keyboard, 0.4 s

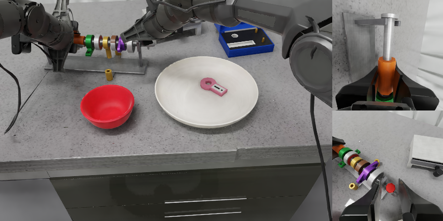R -53 376 603, -40 67 62, 84 -1 55, 28. L -228 409 628, 9 70 71, 8 -72 69, 24. Camera 480, -2 72 69, 100 2 0

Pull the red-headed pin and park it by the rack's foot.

R> x7 L> x24
